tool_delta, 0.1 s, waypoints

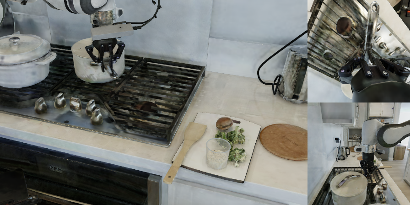R -166 583 1173, 1 100 -2, -94 0 -34, 23. Camera 724, 0 53 85, 100 0 0

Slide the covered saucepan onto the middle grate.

R498498500499499501477
